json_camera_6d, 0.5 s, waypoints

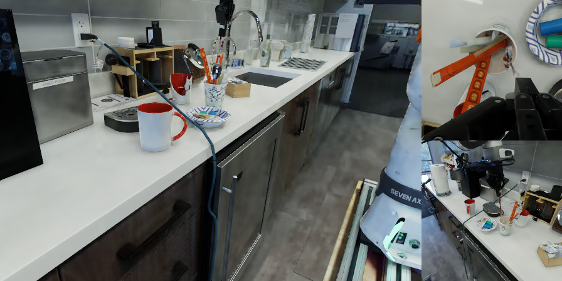R 38 -351 930, -11 83 54, -35 48 -81, 3. Camera 338, 6 -91 -40
{"arm": {"position": [0.038, -0.351, 0.930], "rotation": [0.931, 0.280, -0.233, -0.346, 0.479, -0.806], "gripper": 0.003}}

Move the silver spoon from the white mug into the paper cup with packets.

{"arm": {"position": [0.027, -0.295, 0.972], "rotation": [0.930, 0.288, -0.227, -0.346, 0.486, -0.802], "gripper": 0.000}}
